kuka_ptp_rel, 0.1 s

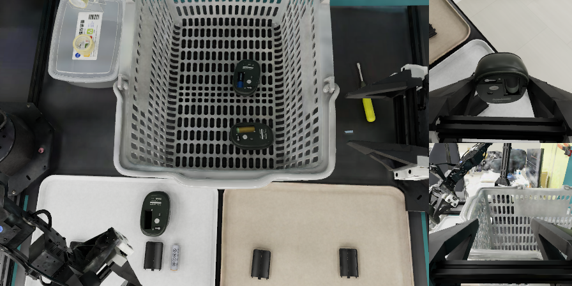R joints -1 -57 70 -1 -19 -1, 2 -185 311, 0 99 11, 100 0 3, 61. L joints -41 -8 43 3 8 -3, -268 147 153, -48 -57 -67, -77 64 0, 56. Camera -163 -14 797, 24 4 -97, 5 -100 -3

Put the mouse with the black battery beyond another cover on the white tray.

L: PTP_REL {A1 -0.02, A2 3.30, A3 3.69, A4 -2.18, A5 -10.53, A6 2.18}
L: GRIP(15.2)
